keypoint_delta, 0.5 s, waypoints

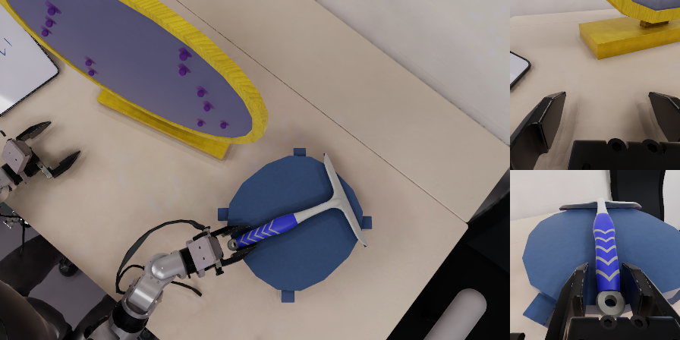R -7 1069 83, 91 21 37, 38 0 -93, 33. L -407 1163 299, 69 25 68, 69 5 -72, 86. Camera 1189, 1 98 20, 100 -1 0

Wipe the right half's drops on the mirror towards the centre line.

R501501498512501470488500531
